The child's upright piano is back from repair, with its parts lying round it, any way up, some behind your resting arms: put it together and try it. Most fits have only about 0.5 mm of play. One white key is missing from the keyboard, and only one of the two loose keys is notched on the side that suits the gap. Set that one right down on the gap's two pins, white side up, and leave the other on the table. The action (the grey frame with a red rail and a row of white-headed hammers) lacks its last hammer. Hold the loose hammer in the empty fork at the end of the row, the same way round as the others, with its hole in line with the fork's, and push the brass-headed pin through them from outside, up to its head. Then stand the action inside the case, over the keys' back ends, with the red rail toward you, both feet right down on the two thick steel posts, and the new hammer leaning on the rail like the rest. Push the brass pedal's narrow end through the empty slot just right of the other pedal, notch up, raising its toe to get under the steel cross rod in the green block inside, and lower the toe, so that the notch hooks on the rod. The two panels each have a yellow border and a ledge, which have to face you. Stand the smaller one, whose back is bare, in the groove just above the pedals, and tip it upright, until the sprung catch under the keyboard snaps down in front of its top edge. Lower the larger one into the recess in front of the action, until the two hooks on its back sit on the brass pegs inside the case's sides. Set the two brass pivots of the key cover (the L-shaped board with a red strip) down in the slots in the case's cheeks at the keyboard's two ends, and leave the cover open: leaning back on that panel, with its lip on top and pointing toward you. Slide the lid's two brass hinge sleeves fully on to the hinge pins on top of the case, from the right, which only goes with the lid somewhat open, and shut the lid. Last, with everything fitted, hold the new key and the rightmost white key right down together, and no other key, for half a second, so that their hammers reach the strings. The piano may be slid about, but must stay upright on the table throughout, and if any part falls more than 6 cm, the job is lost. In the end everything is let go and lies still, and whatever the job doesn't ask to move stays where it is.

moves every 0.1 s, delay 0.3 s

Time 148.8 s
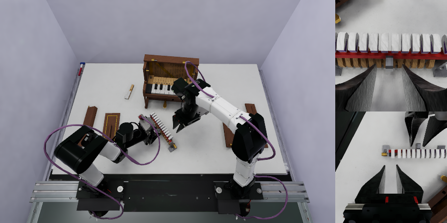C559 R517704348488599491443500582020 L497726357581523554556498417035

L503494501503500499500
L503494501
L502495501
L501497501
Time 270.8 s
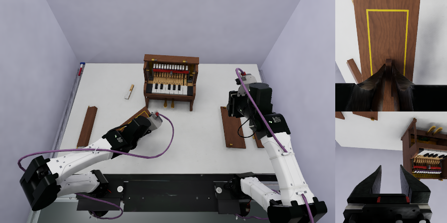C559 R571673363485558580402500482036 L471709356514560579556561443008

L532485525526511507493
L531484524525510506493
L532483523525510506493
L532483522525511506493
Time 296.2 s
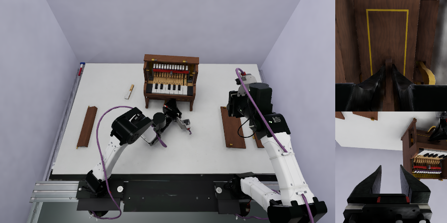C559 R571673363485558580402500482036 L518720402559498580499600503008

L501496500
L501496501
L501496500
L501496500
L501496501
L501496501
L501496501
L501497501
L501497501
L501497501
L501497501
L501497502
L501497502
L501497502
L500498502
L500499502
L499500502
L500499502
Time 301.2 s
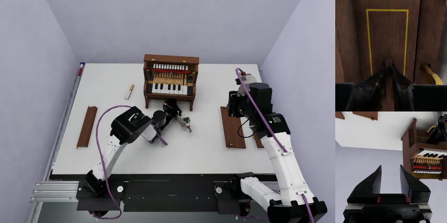C559 R571673363485558580402500482036 L518719405560497580500600504008

L501502501500497500493
L502502502
L501502502500497500493
L499502503500497500493
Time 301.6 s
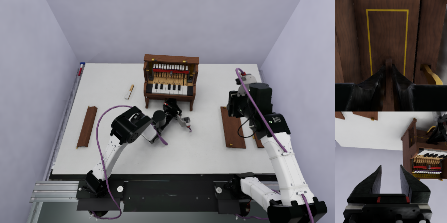C559 R571673363485558580402500482036 L518719405559497580500600505008

L499502503500496500493
L498502503500496500493
L498502503499496500493
L498502502499497500493
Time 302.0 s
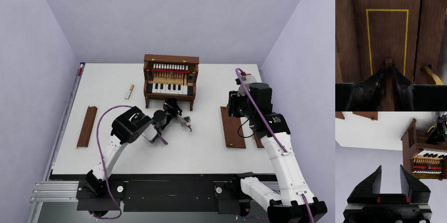C559 R571673363485558580402500482036 L518719406559496581500600505008

L498502502499497501493
L498502502
L498502502
L498502502
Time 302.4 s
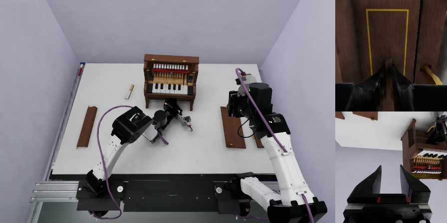C559 R571673363485558580402500482036 L518719406558496582500600505008

L499502501
L500502500
L501502500
L501502500
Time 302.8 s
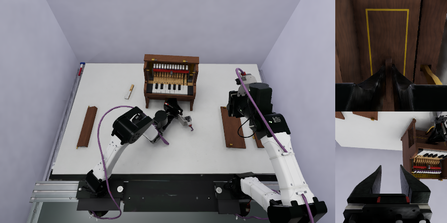C559 R571673363485558580402500482036 L518719406556496583500600505008

L501502500
hold
L500502500
L500502499
L500502499
L500502499
L499502499
L499502498
L499501498
L498502497
L498501497
L498501497500499501493
L498502496
L497501497
L497501497
L496502498
L498501498
L499499499500499499493
hold
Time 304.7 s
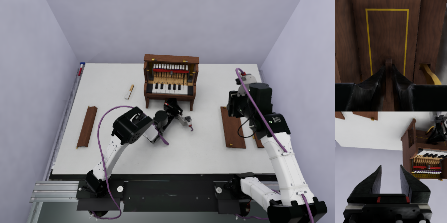C559 R571673363485558580402500482036 L518720406555497583499600505008

L499499500
L498499502
L498499502500498499493
L498499502
L499499502500497499493
L498499504500497499493
L498499504499497499493
L498500505499496499493
L498499505500496499493
L498499506500496499493
L498500506500496499493
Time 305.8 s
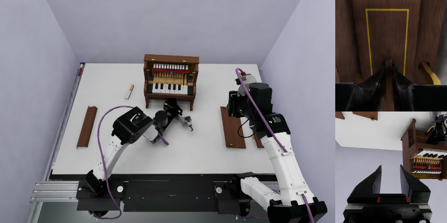C559 R571673363485558580402500482036 L517720406555497584498600505008

L499500506500497499493
L499499506500497499493
L499499506500497499493
L500500504
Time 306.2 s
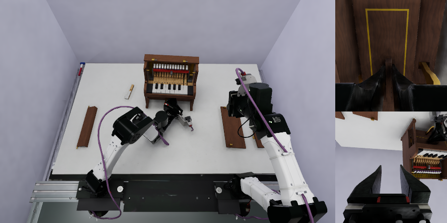C559 R571673363485558580402500482036 L517720406554497584498600505008

L500500503
L500500502
hold
hold
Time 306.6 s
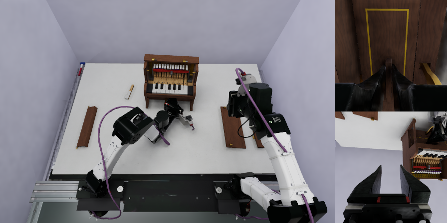C559 R571673363485558580402500482036 L518720407552497585498600504008

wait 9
L501500500
L499500502
L498501503499500499493
L498501503
L499501503
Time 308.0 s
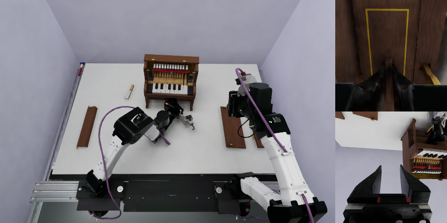C559 R571673363485558580402500482036 L518720407551497586498600505008

L499501503
L499501503
L499501503
L499501503
L499502503
L499502502498500500493
L501502500
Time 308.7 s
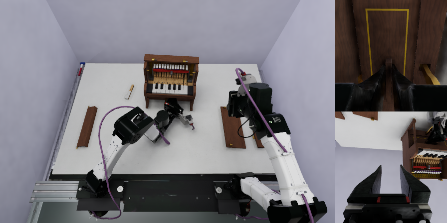C559 R571673363485558580402500482036 L518720407552497585499600505008

L502502499
L502502498497500500493
L502503498497500500493
L502503498497500500493
L502503498497500500493
L502503498497500500493
L502503498497500500493
L502503498497500500493
L502503498497500500493
L502503499497500500493
L501503499497500500493
L501503499
L501503498
L501503498
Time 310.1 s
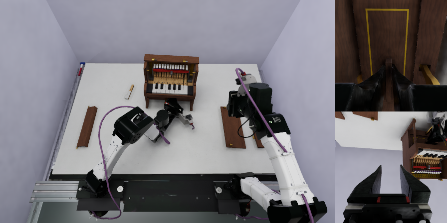C559 R571673363485558580402500482036 L518720408552497585499600504008

L501503498
L499503499
L499503499
L499503499
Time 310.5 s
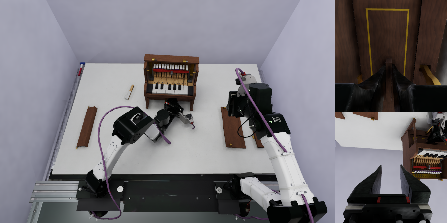C559 R571673363485558580402500482036 L518720408552498586500600503008

L499503499
L499503499
L499503499
L499503499
L499503499
L499503500
L499503499
L499503499
L499502499
L499503500
L499502500
L499502499
L499503499
L499503499
L499502500
L500502500
L500502499
L501502499
L501502499500500501493
L501502499
L501502499
L501502499
L501503499
L501503499
L501503499499500501493
L501503499
L501503499
L501503499
L501503499
L501503499
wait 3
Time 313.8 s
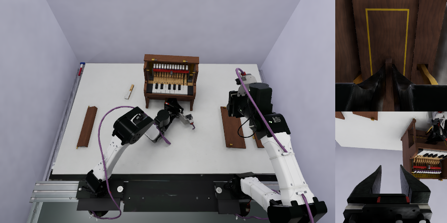C559 R571673363485558580402500482036 L518721408551499586500600501008

L501500500499501500493
L500500502
L498499503497501501493
L499499504496501501493
L499499505494501501493
L501499504494501501493
L501499504494501501493
L501499504494501500493
L501499505493501500493
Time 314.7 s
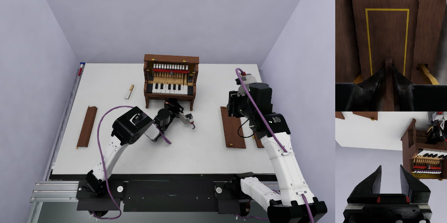C559 R571673363485558580402500482036 L518721408551502586499600498008

L501499505493501500493
L502499505493501500493
L502499505493502500493
L502499505494502500493
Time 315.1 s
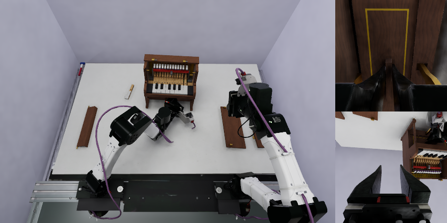C559 R571673363485558580402500482036 L518721408551506586499600493008

L502499504495502500493
L502499504496502500493
L502499504497502500493
L502499503497502500493
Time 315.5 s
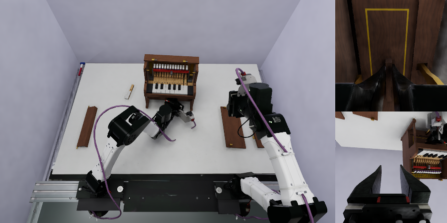C559 R571673363485558580402500482036 L518721409550511586499599489008

L502499503
L502499503
L502499503
L502499503
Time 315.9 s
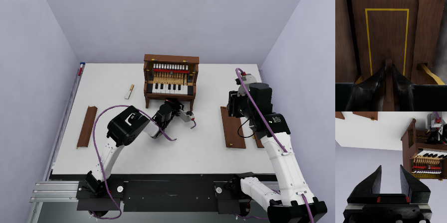C559 R571673363485558580402500482036 L518721409550512586499599487008

L502499503
L502499503
L502499504
L502499504
L503499505497501500493
L503499505497501500493
L503499505
L503499504
L503499504
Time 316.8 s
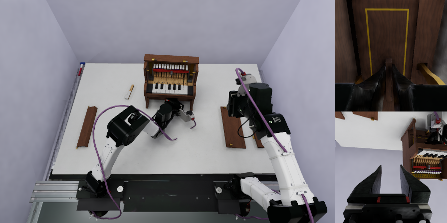C559 R571673363485558580402500482036 L518720409550513586499599486008

L503499504
L503499504
L503499504
L503499504
L503499504
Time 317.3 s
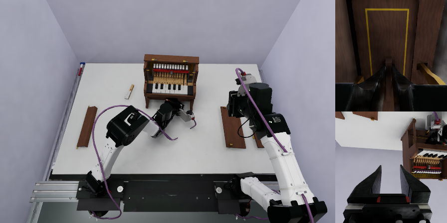C559 R571673363485558580402500482036 L518720409550514586498599485008

L503498503
L502497501
L502496499500500500493
L501495497
L501495498
L499495499
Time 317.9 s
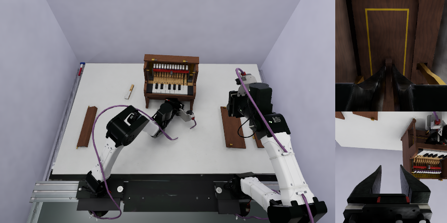C559 R571673363485558580402500482036 L518720409550514586498599485008

L499495500501499499515
L498495500501499499515
L498495500501499500513
L499490500503499499500
L499489500504500499500
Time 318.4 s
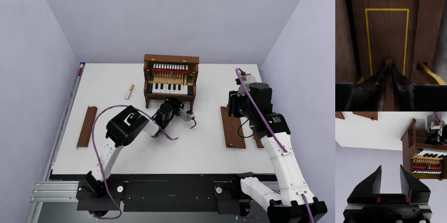C559 R571673363485558580402500482036 L518721409550516585498599483014

L499489501504500499500
L500489501504500499500
L502489499503501499500
L503490497503501499500
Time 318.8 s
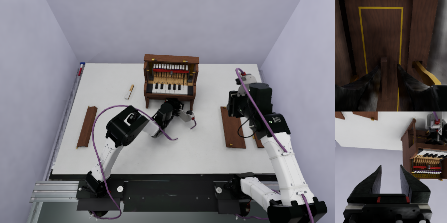C559 R571673363485558580402500482036 L517722409549517586498598482022

L503490492503502499500
L504490486503502499500
L506490479503503498500
L508490476503503498500
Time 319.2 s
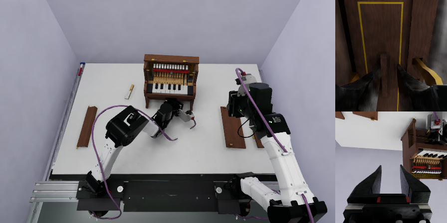C559 R571673363485558580402500482036 L516722409547517587498598482022

L511491476503504497500
L512489482504504496500
L511483487505503494500
L511478489506503493500
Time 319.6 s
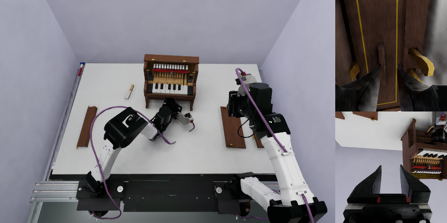C559 R571673363485558580402500482036 L514723404546519587495598481022

L511476489506503493500
L513477488506504493500
L513478489506504493500
L513480491506504493500
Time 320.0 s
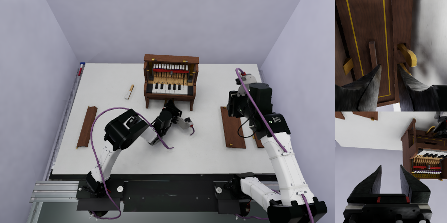C559 R571673363485558580402500482036 L513725399545521587493598479022

L512480492505504493500
L512480494505504493500
L512480496505504493500
L513480497505504493500
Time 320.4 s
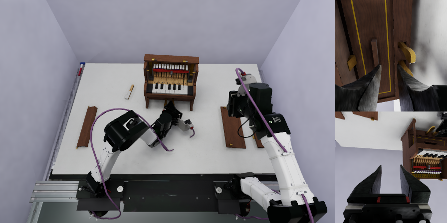C559 R571673363485558580402500482036 L513725397545521587494598480022

L513481497505504494500
L513481497505504494500
L513481497505504494500
L512482498504504494500
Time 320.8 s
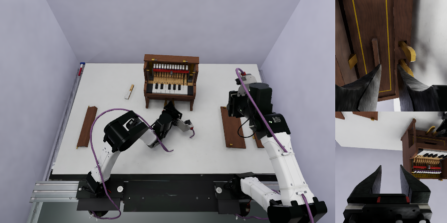C559 R571673363485558580402500482036 L513724396545520587494598480022

L509486499504503495500
L506491501502502497500
L504496501
L504499501
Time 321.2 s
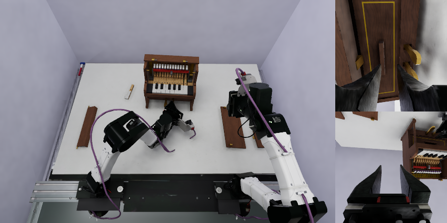C559 R571673363485558580402500482036 L515721395547516587497599483022

L503500501
L502500501
hold
hold
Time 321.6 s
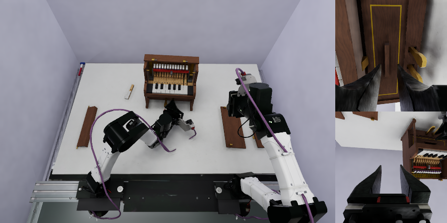C559 R571673363485558580402500482036 L516720395548514587499599485022

hold
L500502500
L499503500
L499503500
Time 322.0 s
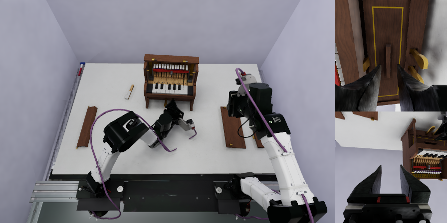C559 R571673363485558580402500482036 L516719396549513586499599485022

L499503500
L499503500
L499503500
L500503500
L500502500
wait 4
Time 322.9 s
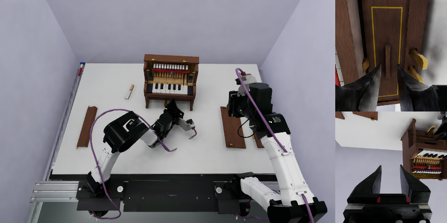C559 R571673363485558580402500482036 L516719396549514586499599485022

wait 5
R501501500500500500492 L498501500
R501501500500500500492 L497501501
R502504499499498499494 L499501499498502499500
R503506499498497498500 L500501497497503498500
R503511497497493496500 L502502492494507497500
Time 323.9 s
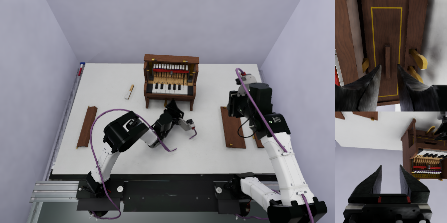C559 R571673363485558580402500482031 L516719396549514586499599485022

R502516494496489495500 L503501488492510497500
R502523491493485493500 L504502481489514496500
R502528488491481491500 L505505477486517495500
R502531486490478490500 L505510475483519495500
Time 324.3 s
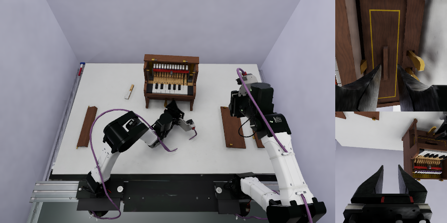C559 R572674363485558580402501481028 L518720395551515585500598482022

R501535485489475489500 L507513472481521495500
R501539483488474488500 L506515472480522495500
R501539482488473488500 L506516471480522494500
R501538482488472488500 L506517469479523494500
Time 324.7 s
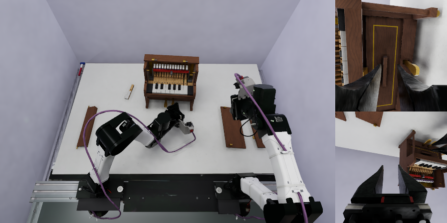C559 R574679361479564574406507467028 L522718389565520574503596472022

R501536481488472489500 L507517467479523495500
R501536481487472489500 L506516465479524495500
R501537479487472490500 L506514465479524494500
R502537479487472490500 L506514464479524494500
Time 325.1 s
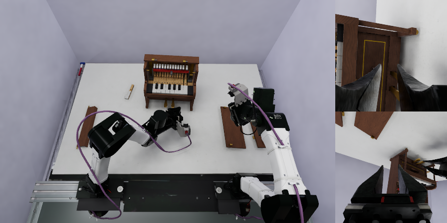C559 R576688358473573563416514447028 L525719382579525556503590456022

R502537478487473490500 L505515464479524494500
R501536477487472490500 L505514463479524495500
R500535477487472491500 L505513463479524494500
R501535476487472491500 L505513463479524494500
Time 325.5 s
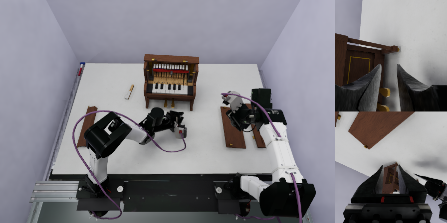C559 R578697355469582548432516428028 L529720375590526534499581442022

R501535476487473491500 L506513464479524494500
R503534476487473490500 L507514466479525494500
R505534476486474489500 L507515468479524494500
R505532476487475489500 L506514468480524494500
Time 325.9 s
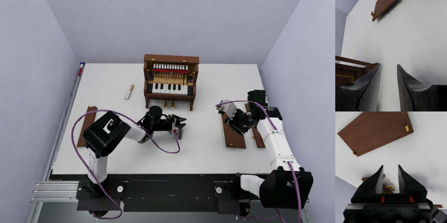C559 R580706351468589533453515413028 L532721366597523511491571430022

R504530476487477490500 L504512470482522494500
R504525477488481491500 L503510473485519495500
R504521479489483492500 L501509478487516496500
R503518480490486494500 L500509481489514497500
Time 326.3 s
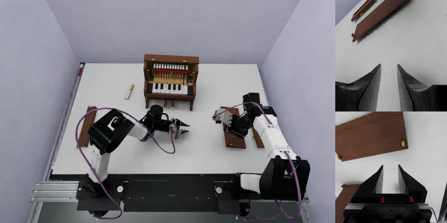C559 R581715348471594519474511404028 L536723357598516487480558421022

R503517480490487495500 L499509485490512497500
R502516480490489495500 L498511487491510498500
R501512482491491496500 L496511490493507499500
R501512482491492496500 L496511491493507500500
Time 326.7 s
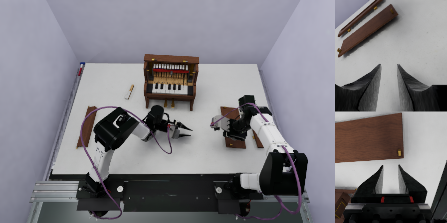C559 R583720346476596511488508401028 L538722352596509472472551419022

R501512482491492496500 L497511490493508499500
R501512483492493497500 L497513492494507500500
R500511483492493498500 L496515493494505501500
R500509484493495498500 L495514493495504501500
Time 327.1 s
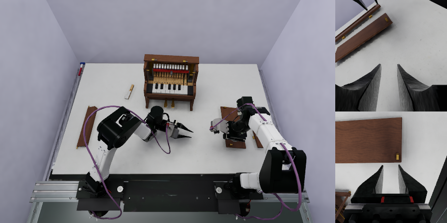C559 R584722345479597507495506400028 L538722349594504466468548418022

R500507486493496499500 L496512495496503501500
R499507486493496499500 L496514496497502502500
R499506486493497499500 L496515497497502503500
R499505486493497499500 L496515498497502503500
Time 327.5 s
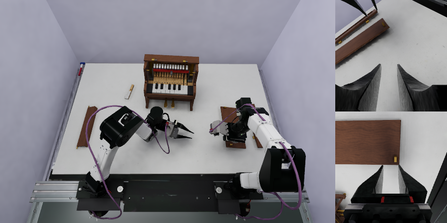C559 R584723344480598505499505400028 L539721348593502462466546418022

R499504488494498500500 L496515498497501503500
R500503489495498500500 L496514498497501503500
R500502491496499500500 L496512499498500502500
R500501494 L497508500
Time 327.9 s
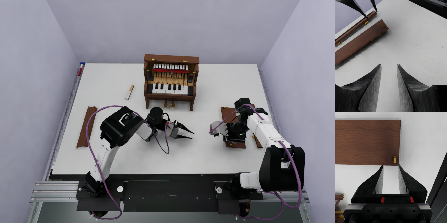C559 R584724343481598503501503400028 L539722347592501461465546418022

R500500497 L497505500
L498503500
L498501499
L499501499
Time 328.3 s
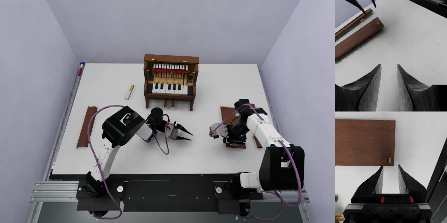C559 R584725341481598499502499400028 L538725347592502460463543418022

L499501499
hold
hold
hold
hold
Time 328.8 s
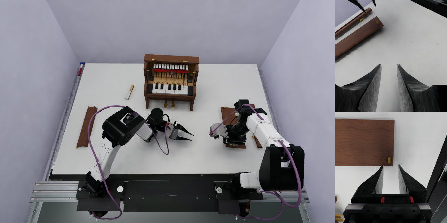C559 R584725340481598498502499400028 L538725346592502460463543418022

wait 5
R499501501
R499502501
R498507501500502499500
R497511501
R496517502500503499500
R497517503501504498500
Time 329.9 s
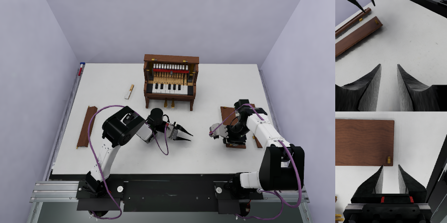C559 R584725340481598498502499400028 L538725346592502460463543418022

R498515505502505498500
R499512506502504498500
R500511507502504499500
R500510505502504499500
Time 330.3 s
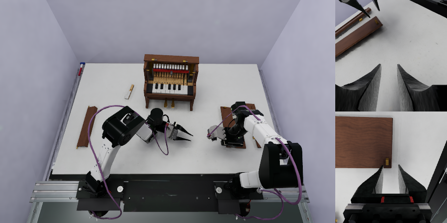C559 R582729339482598497503497400028 L538725346592502460463543418022

R500510504502503499500
R500508503502503499500
R501507504502503499500
R501506504501503499500
